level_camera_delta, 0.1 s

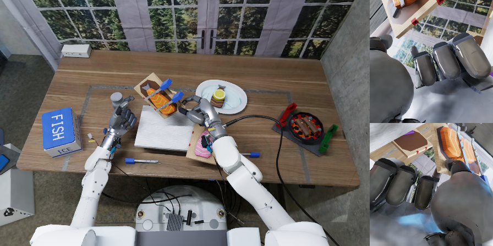R -7 725 494, -87 35 33, -45 -30 -84, 8, tips -50 -151 232, -50 -167 231, -25 -143 134, -4 -144 128, 9 -151 122. L -203 763 536, 70 -69 15, 31 49 82, 35, tips -84 136 223, -82 179 223, -40 140 131, -21 144 128, -4 149 121. Camera 986, 1 86 50, 100 -1 0

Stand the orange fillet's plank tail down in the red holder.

R538496503508497482492t500500500 L500501500500500500503i500499500r500500500l500500500
